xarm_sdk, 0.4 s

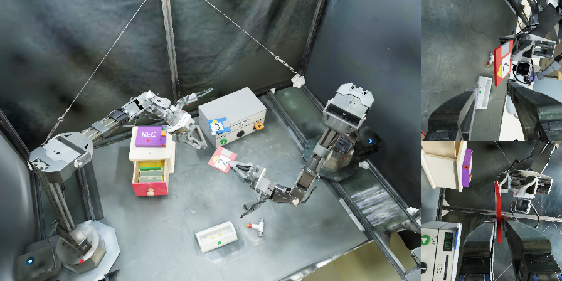R 25 -47 195, 79 61 8, -20 14 97, 5. L 105 25 228, -55 -56 -62, -62 -22 75, 35. Camera -480 242 1075, 56 -24 -80, -39 -92 0
right.set_servo_cartesian([24.8, -46.5, 195.1, 85.5, 13.5, 126.9])
right.set_gripper_position(64)
left.set_servo_cartesian([105.2, 25.3, 228.0, 129.5, -13.2, -54.7])
left.set_gripper_position(490)

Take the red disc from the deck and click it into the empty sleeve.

right.set_servo_cartesian([25.0, -46.3, 194.9, 85.5, 13.5, 127.0])
right.set_gripper_position(0)
left.set_servo_cartesian([96.7, 15.4, 214.2, 112.3, -12.3, -54.7])
left.set_gripper_position(466)
